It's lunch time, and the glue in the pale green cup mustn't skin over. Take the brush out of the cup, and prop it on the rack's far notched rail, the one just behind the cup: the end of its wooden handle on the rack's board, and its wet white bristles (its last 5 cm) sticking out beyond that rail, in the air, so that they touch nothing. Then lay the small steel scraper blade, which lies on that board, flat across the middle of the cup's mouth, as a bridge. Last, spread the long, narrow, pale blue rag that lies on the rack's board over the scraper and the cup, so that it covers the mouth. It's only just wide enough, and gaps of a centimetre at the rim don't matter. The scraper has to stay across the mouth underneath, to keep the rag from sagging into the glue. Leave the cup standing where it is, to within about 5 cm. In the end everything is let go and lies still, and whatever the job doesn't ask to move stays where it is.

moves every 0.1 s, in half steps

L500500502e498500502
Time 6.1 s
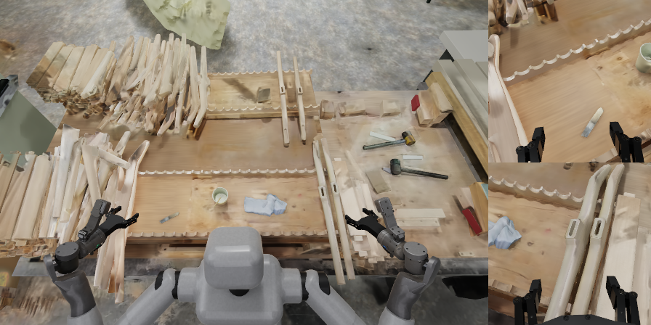C559 R604738336472560575594501534073e602741223 L385736339529556578593502464072e385740224

L504500509502506502500e493498507
L508500523505512503500e486496513
L514498532507516505500e481492520
L520500541507520507500e477490527
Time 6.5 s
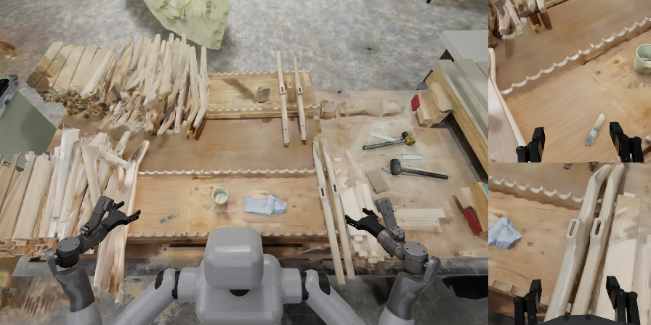C559 R604738336472560575594501534073e602741223 L387735344534554577589507455072e382739228

L525502548510524508500e472488534
L531506555512528510500e469486540
L538508560512532510500e466484547
L548512562512534510500e464482556
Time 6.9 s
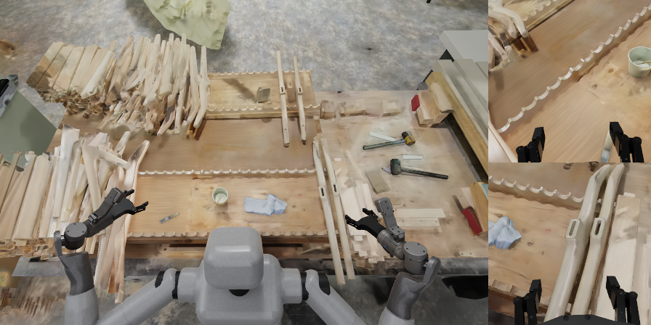C559 R604738336472560575594501534073e602741223 L394736356547549573577519439072e376736236

L556516563514538510500e466482559
L562520562514540510500e467480565
L568524559514542510500e469478571
L575530553516544509500e473478574
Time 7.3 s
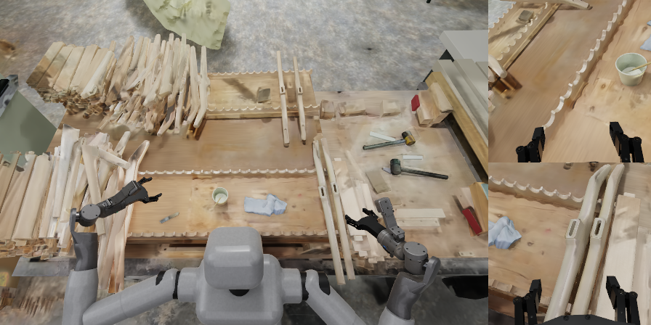C559 R604738336472560575594501534073e602741223 L406738367562545564557531424072e370733248

L580536546516544509500e478478577
L585542539514544510500e483478581
L587546531514546508500e487478582
L587548520514546508500e491478583
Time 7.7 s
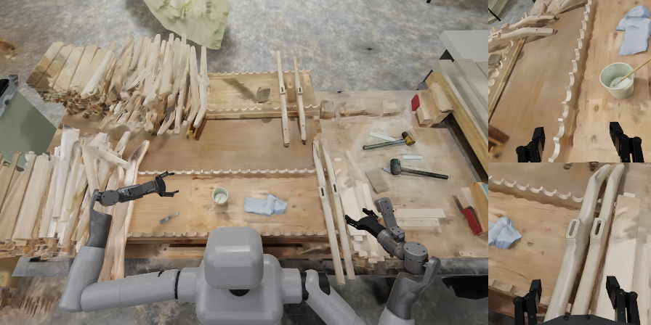C559 R604738336472560575594501534073e602741223 L426746375579543544523546414072e366728266

L583554511514544508500e497480580
L580554503513544506500e501482579
L576558494511544504500e506482578
L570556485511544504500e510482575
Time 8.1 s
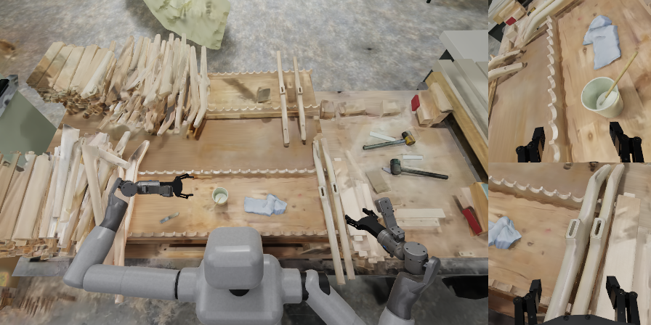C559 R604738336472560575594501534073e602741223 L443757375588542520493555417072e366724282

L561552480511542504500e513482571
L553550478509538504500e516486564
L546548475509536504500e517488558
L540544472507532503500e518490552
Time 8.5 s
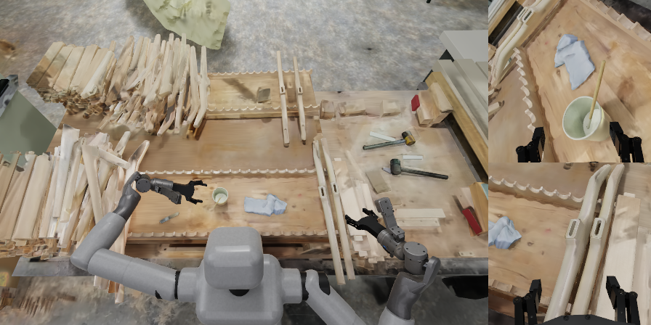C559 R604738336472560575594501534073e602741223 L452765370590544501471561426072e369721294

L531540472504528501500e516492544
L524534475504524501500e515492538
L517528481502520502500e514494530
L510518486502514502500e510496522
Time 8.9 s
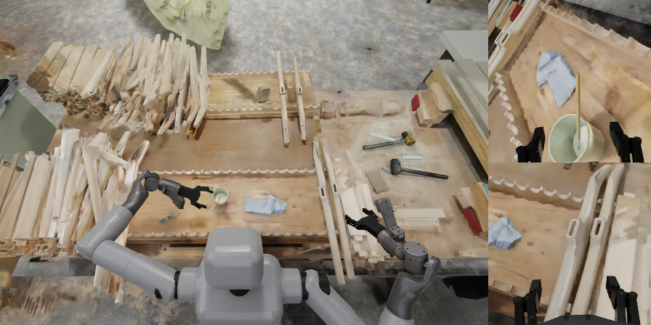C559 R604738336472560575594501534073e602741223 L458772365588545485457563435072e372720302

L506512491500508500500e506498511
L502504498e503500504
hold
hold
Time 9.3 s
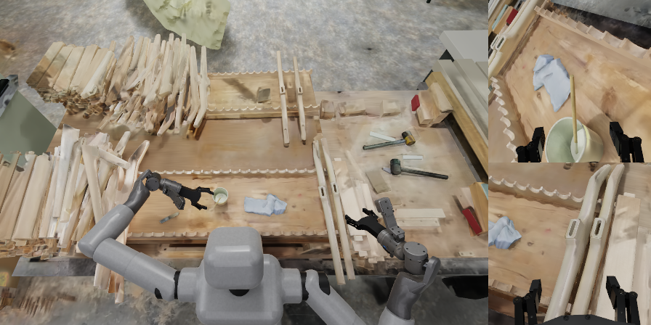C559 R604738336472560575594501534073e602741223 L458773364588545483456563436072e373720303

hold
hold
L508502499500500500493
L512506498500500500493
L521508494500500500481
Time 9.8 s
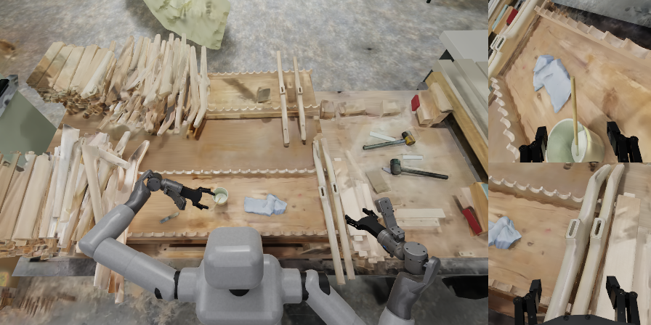C559 R604738336472560575594501534073e602741223 L460774364588545483456563436064e373720304

L525510493500500500485
L521508492500502500491e506488509
L519510492500500500483e506486511
L523510494500500502484
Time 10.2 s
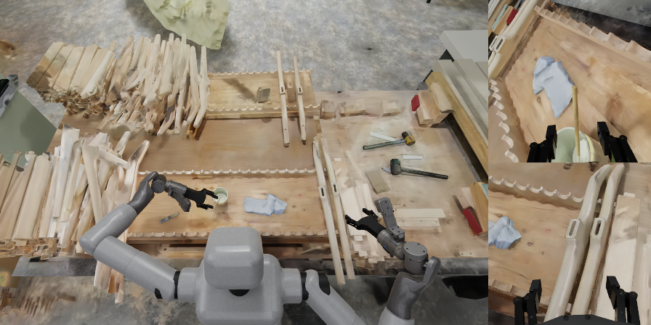C559 R604738336472560575594501534073e602741223 L464776363588545484456564436042e374718305

L519508494498502500491
L515506495498502500492
L511508496500500500493
L507504497500500500465
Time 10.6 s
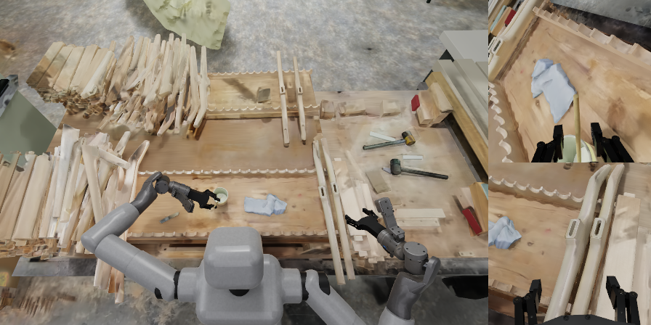C559 R604738336472560575594501534073e602741223 L467777362588545483456563437025e375718306

L504502497498500500469
L502500500500500500482
L500500500500500500494
L500500500500500500494
L500500500500500500494
L500490498
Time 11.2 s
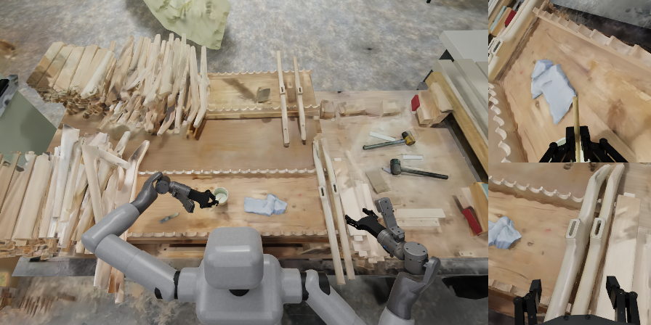C559 R604738336472560575594501534073e602741223 L468777362588544482455563436006e375718306

L499478494
L499480496
L500478498
L497474496
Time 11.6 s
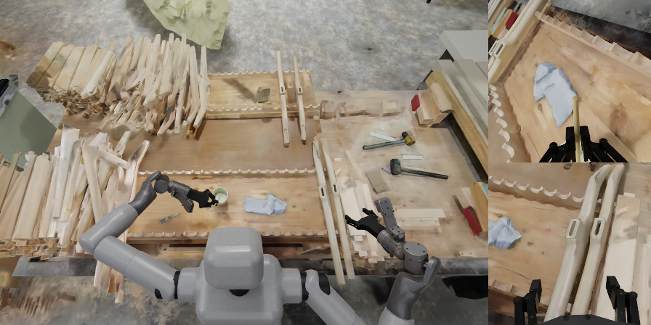C559 R604738336472560575594501534073e602741223 L467773361588544482455563436006e374717305

L497468494
L499468494
L499472496
L499472496
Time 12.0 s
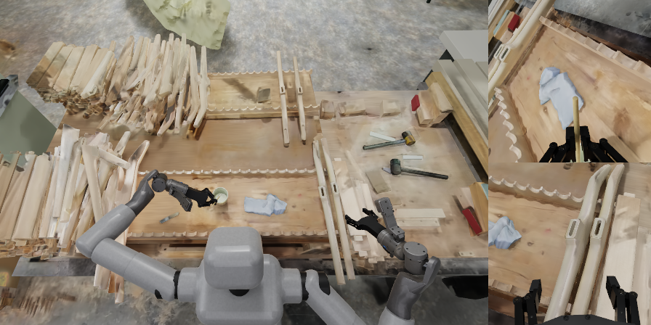C559 R604738336472560575594501534073e602741223 L467767359588545482455563436006e373716302

L499470494
L499468494
L499470494
L499472496
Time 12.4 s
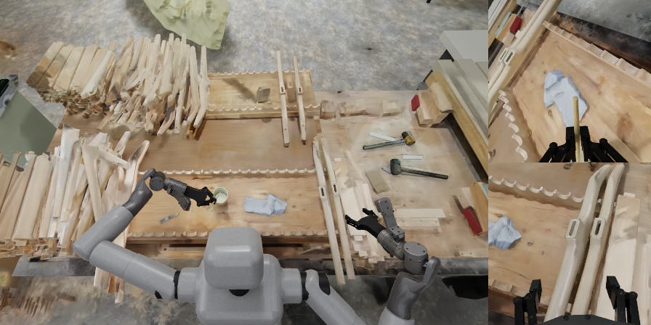C559 R604738336472560575594501534073e602741223 L467762358588545482455563436006e372715300

L499472496
L499470494
L499480496
L498492500
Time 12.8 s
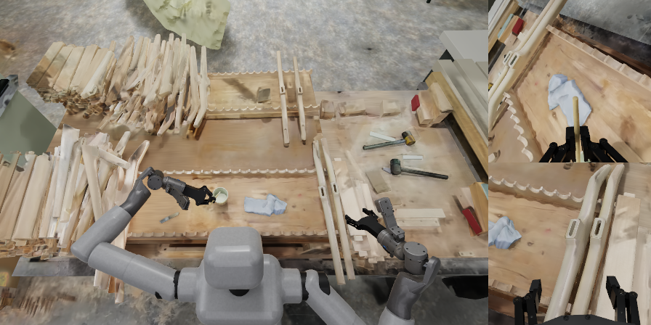C559 R604738336472560575594501534073e602741223 L467757357588545482455563437006e372715298

hold
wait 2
L493500507505500505494
L485504515510500508494
L481504520514502512494
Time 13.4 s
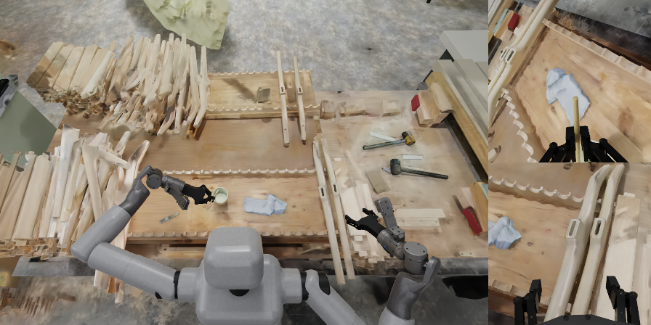C559 R604738336472560575594501534073e602741223 L465758359586549484452564440006e372714298

L481504520514502512494
L484502521514502512494
L482504522514502512494
L483504519514502512494
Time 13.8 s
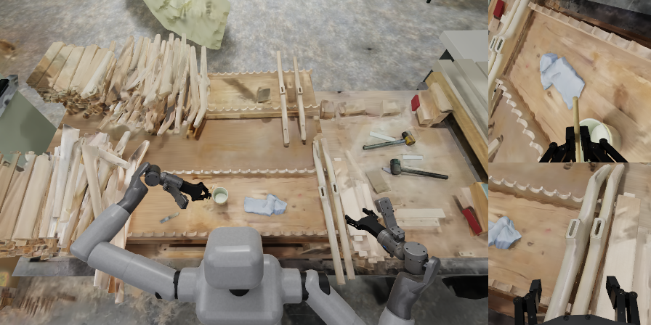C559 R604738336472560575594501534073e602741223 L461760363581558489446565447006e372713299

L481506520514502512494
L484506521514504512494
L482506522514504512494
L490502514509502506494
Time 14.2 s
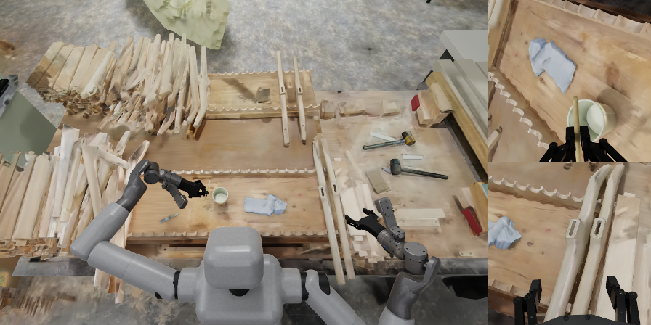C559 R604738336472560575594501534073e602741223 L457761367576565493440565454006e372712299

L490504512509500506494
L485510517512502510494
L485508519512502510494
L483508519512502512494
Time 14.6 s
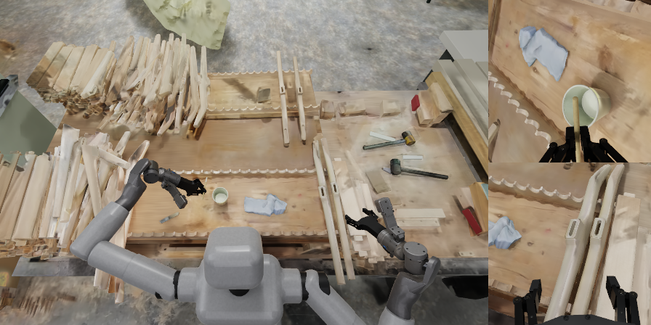C559 R604738336472560575594501534073e602741223 L454763370571570497435564459006e372712299

L490506512510502508494
L490506514509502506494
L487510517512502510494
L483512519514502510494
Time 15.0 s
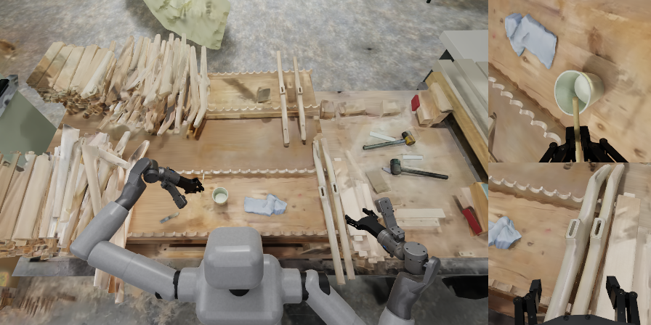C559 R604738336472560575594501534073e602741223 L450766375565576504429562466006e372712299

L485512517512502510494
L488510510507502507494
L490510512509502506494
L486514515512502510494
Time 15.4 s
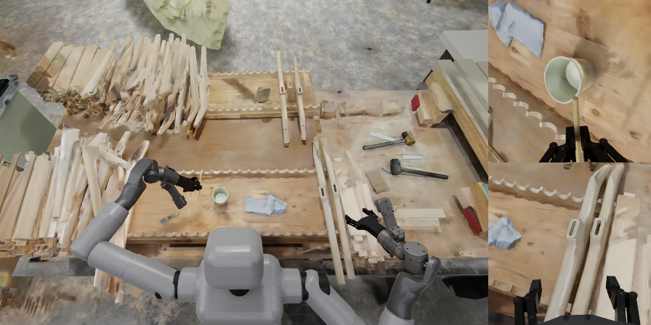C559 R604738336472560575594501534073e602741223 L447768378560579509425560472006e372712299

L485514515512502510494
L485514515512502510494
L488512512508502509494
L490512512508502509494
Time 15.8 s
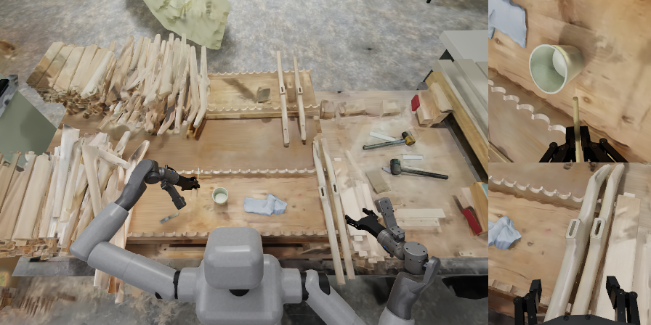C559 R604738336472560575594501534073e602741223 L443771381554583515420556477006e372713299

L487516517512502510494
L486518515512502510494
L485516515510502508494
L488514512509502506494
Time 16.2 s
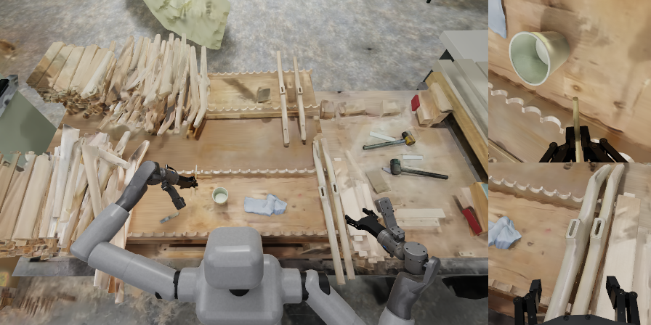C559 R604738336472560575594501534073e602741223 L440774385548585521416552483006e372714299

L488514512510502508494e496516499
L486518515510502510494
L486518515512502508494
L486518515512502508494
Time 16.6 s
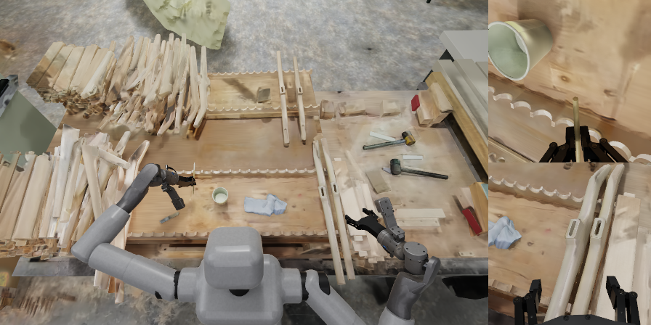C559 R604738336472560575594501534073e602741223 L437777388542586528412547489006e371716298

L488518512510502508494
L488518512510502508494
L486518515510502508494
L486518515510500508494
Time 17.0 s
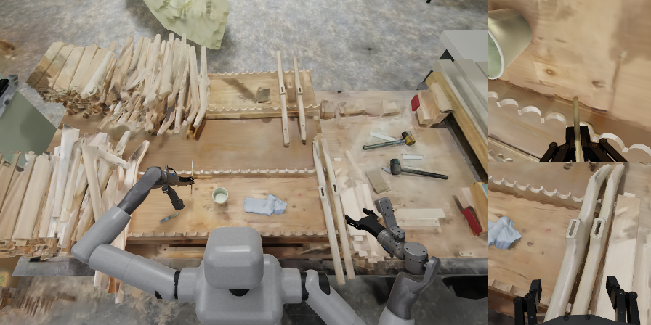C559 R604738336472560575594501534073e602741223 L433781392537586534409541493006e371717298

L486520515510500510494
L488520512510502510494
L488520512510502508494
L486522513510502508494
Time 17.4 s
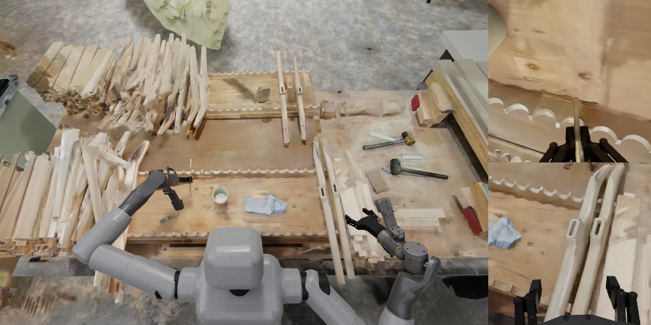C559 R604738336472560575594501534073e602741223 L430784396531586541406535497006e371718298

L486522511510502508494
L488522510510502508494
L486524511510502508494
L493518505505502505494e502490502
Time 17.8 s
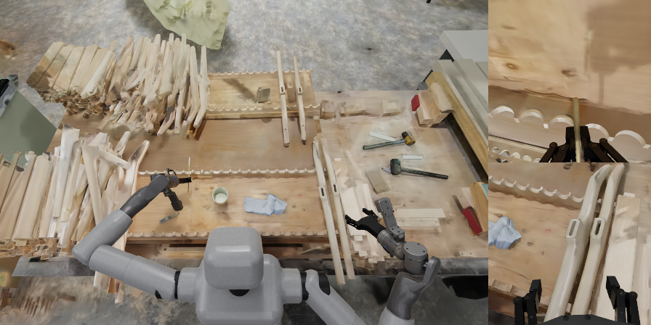C559 R604738336472560575594501534073e602741223 L427787399526584547404529501006e371719297

L493518505505500505494e503488504
L488516512510502508494
L488522512508502509494
L488524510508502509494
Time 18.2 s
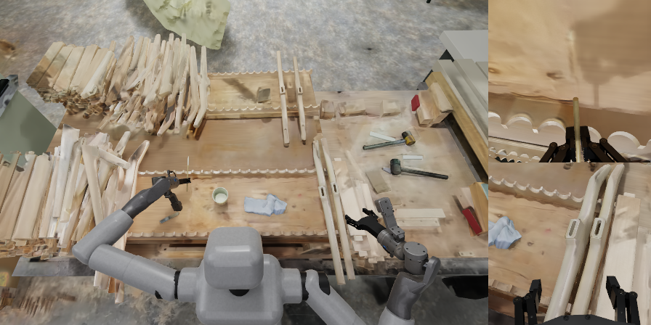C559 R604738336472560575594501534073e602741223 L424791401522582553403523503006e371718298

L491520508505502507494
L496524503503500504494
L498528502503500504494
L500524500
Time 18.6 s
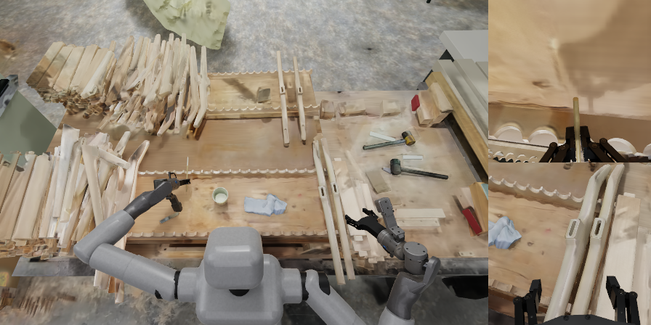C559 R604738336472560575594501534073e602741223 L423795403519581555402520504006e371719298

L502522498
L502524500
L502522498e503490507
L502516498e503486507
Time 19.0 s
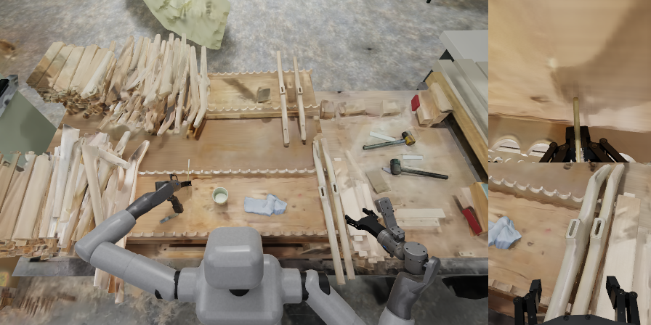C559 R604738336472560575594501534073e602741223 L423799402519582555402520504006e372719300

L498510500
L500506500500500500520
L500502500500500500520
L500502500500502500516
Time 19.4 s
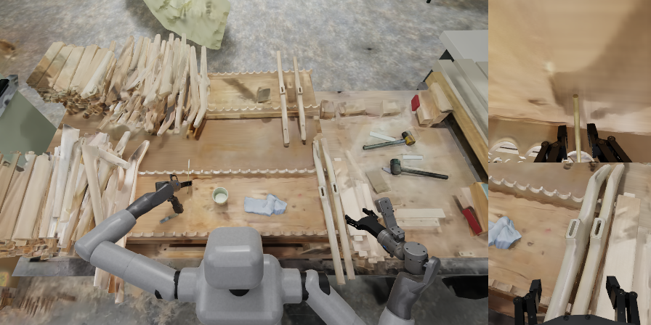C559 R604738336472560575594501534073e602741223 L423800402519581555402520504023e372718300

hold
hold
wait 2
L499490496500500500507
L499478492500500500507
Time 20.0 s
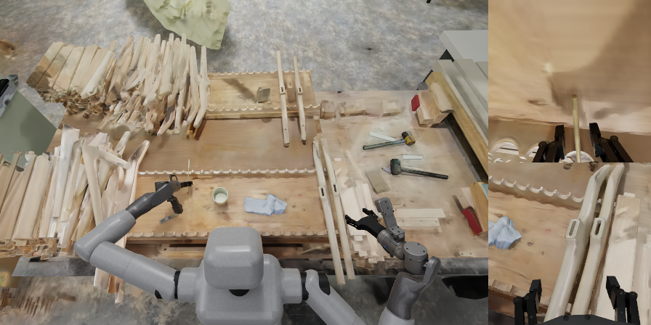C559 R604738336472560575594501534073e602741223 L423799402519582554402520505030e372718299

L499470492502500500505
L499476496
L499476496502500498508
L499472494500500498507
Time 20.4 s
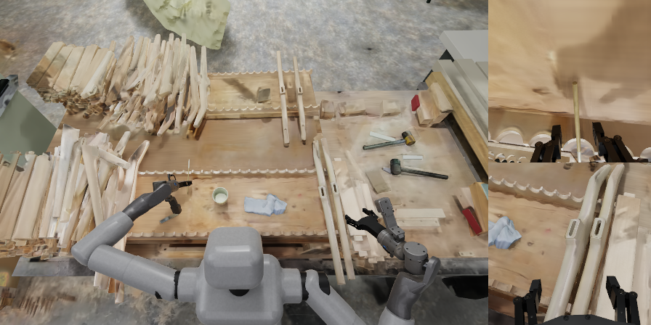C559 R604738336472560575594501534073e602741223 L422795400519582554402520505037e370718297

L499468494500500500505
L499476496
L502486500
L502494500
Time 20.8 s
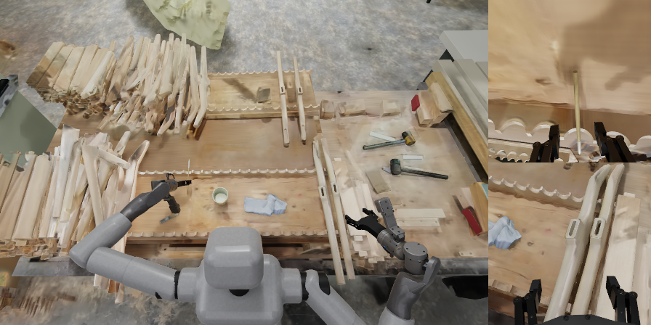C559 R604738336472560575594501534073e602741223 L422792399519582554402520505040e370717295

L502496502
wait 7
L500498500502498500500e500500498
L498496500501494496500e499498496
L494494499499490492500e499494494
